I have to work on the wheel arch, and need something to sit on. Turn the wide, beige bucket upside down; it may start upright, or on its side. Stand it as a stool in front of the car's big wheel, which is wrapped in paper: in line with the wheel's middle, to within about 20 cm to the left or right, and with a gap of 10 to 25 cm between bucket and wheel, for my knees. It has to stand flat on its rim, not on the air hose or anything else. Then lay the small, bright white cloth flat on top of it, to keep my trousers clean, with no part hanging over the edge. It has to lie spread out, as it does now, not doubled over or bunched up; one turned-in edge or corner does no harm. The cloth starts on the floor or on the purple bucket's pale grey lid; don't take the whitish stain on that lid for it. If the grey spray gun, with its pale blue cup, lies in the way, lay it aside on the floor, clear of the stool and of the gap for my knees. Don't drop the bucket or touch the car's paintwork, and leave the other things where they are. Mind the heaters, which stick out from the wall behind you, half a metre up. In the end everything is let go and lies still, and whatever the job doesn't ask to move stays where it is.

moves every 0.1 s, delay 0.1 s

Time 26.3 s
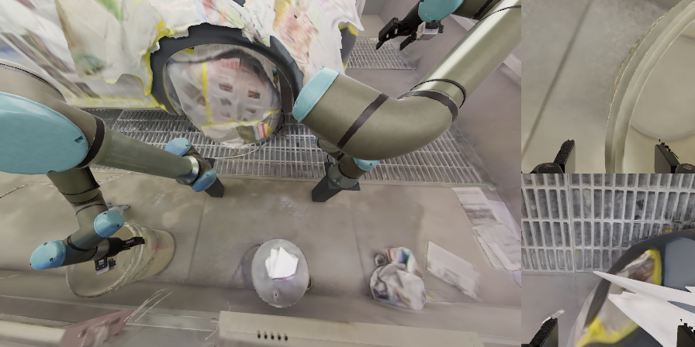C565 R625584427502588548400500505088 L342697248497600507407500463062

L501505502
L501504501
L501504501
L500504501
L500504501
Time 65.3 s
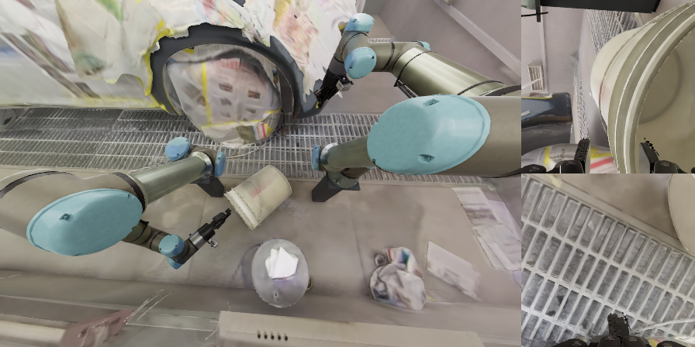C565 R572637409493600503407495463000 L452705289565527571480596482040

R488512497497497500500 L503496499496499505500
R488512497497498500500 L503496498496499505500
R488512497497498500500 L503497498496498504500
R489511497498498500500 L504496498496498505500
R490510497498497500500 L503497499497498505500
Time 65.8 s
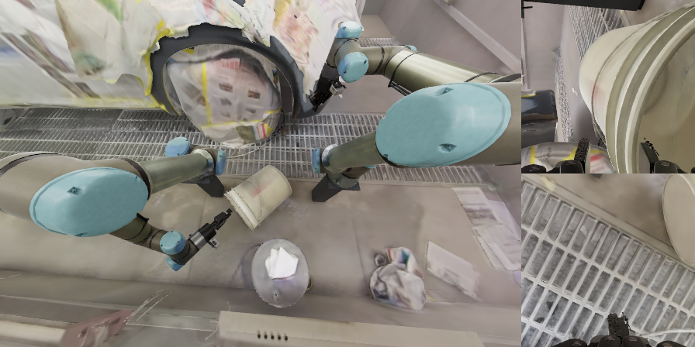C565 R566642408493600499408493460000 L453703288561536571474593475040

R489510497498497500500 L504496499497499505500
R489511497497498500500 L504497498496498504500
R488512496497498500500 L505496498496498504500
R488511496497498500500 L505497498496498504500
R488511496498497500500 L505496499496498505500
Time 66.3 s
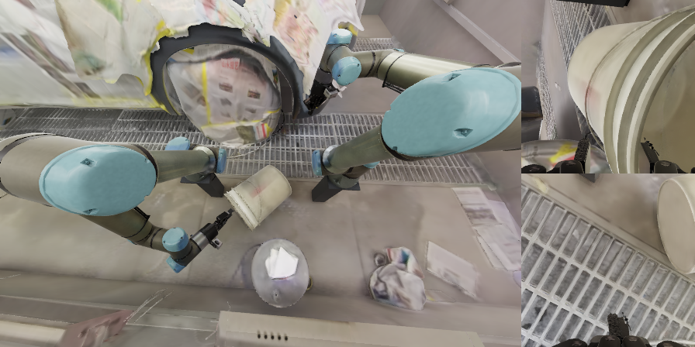C565 R561647406493600495410491457000 L455702287556544570468590470040

R488512497498498500500 L505496499496498505500
R489511497498498500500 L504496499497499505500
R489510497498498500500 L505497499497499504500
R489510497497497500500 L505497499496499504500
R488511497497497500500 L506497499496498504500
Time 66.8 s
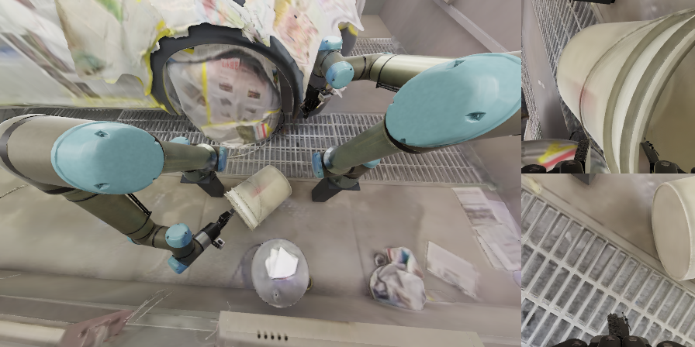C565 R556652405493599491412490454000 L457700287551551569463586464040

R488512497497498500500 L506497499496498505500
R488511497498498500500 L507497499497498505500
R488511497498498500500 L507497499496498505500
R489510497498498500500 L506497499497499504500
R489510497498498500500 L506497499497499504500
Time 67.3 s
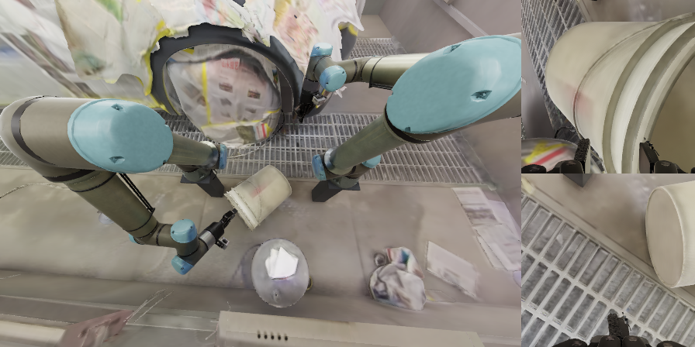C565 R551657403494599487414488451000 L460699286545559567458581458040

R489510497498498500500 L506497499497499504500
R488511497498497500500 L508497499496498504500
R488511498498498500500 L508497500496498504500
R488511498498498500500 L508497500497498505500
R488511497498498500500 L507497500497499505500
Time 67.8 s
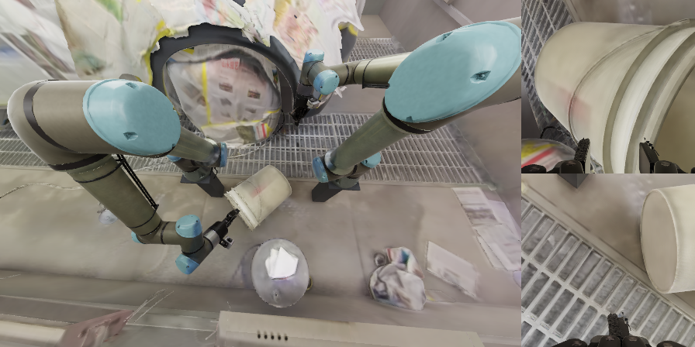C565 R546662402495598483415487449000 L463698286540565565454576453040

R489510497498498500500 L507498499497499504500
R489510497498498500500 L508498498497499503500
R489510498498498500500 L509499500497498504500
R488511498498497500500 L509498499496498504500
R488511498498498500500 L509498499496498504500
